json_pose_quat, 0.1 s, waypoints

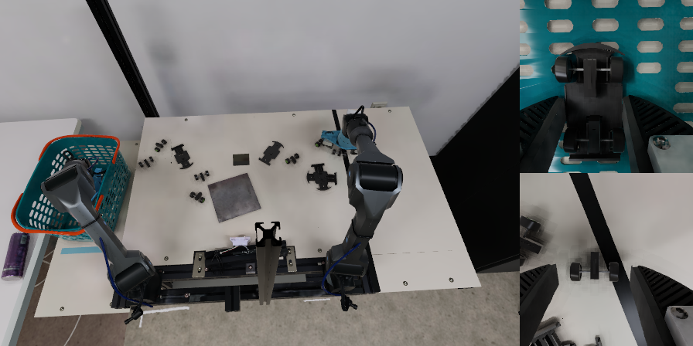R 418 -371 192, 32 -13 -94, -38 -92 0, 67. L 349 565 18, 2 21 -98, 99 -11 0, 49. Camera -172 -49 1061, 50 -2 -86, -5 -100 -1
{"right": {"position": [0.418, -0.371, 0.192], "rotation": [0.035, 0.966, -0.191, 0.173], "gripper": 0.067}, "left": {"position": [0.349, 0.565, 0.018], "rotation": [0.074, -0.740, -0.664, -0.079], "gripper": 0.049}}

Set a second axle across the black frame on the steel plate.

{"right": {"position": [0.418, -0.370, 0.193], "rotation": [0.035, 0.965, -0.193, 0.173], "gripper": 0.068}, "left": {"position": [0.348, 0.566, 0.015], "rotation": [0.075, -0.737, -0.668, -0.074], "gripper": 0.036}}
